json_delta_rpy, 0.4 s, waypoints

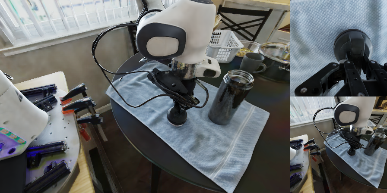R 484 -144 79, 0 0 -100, -9 100 0, 20. Camera 215 -395 483, 33 64 -69, 87 -49 -4

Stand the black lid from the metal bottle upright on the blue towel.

{"arm": {"position": {"x": 3.5, "y": -1.1, "z": -3.8}, "rotation": {"roll": 0.1, "pitch": 0.2, "yaw": 0.4}, "grip": 0.00}}
